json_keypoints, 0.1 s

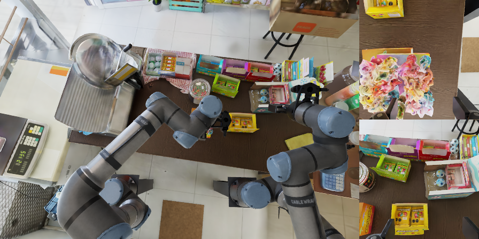R 366 -403 415, 47 0 -88, -2 -100 -1, 87. L 303 -87 269, 0 0 -100, -100 9 0, 75. Camera 74 0 1195, 28 2 -96, 2 -100 -2
{"right": {"points": [309.2, -402.7, 520.8, 367.2, -349.2, 415.7, 365.1, -456.4, 414.7]}, "left": {"points": [302.9, -87.8, 388.9, 256.3, -83.3, 268.7, 350.5, -91.5, 269.1]}}

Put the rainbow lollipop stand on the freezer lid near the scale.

{"left": {"points": [308.0, -84.6, 374.3, 267.3, -80.9, 254.1, 349.6, -87.5, 254.4]}}
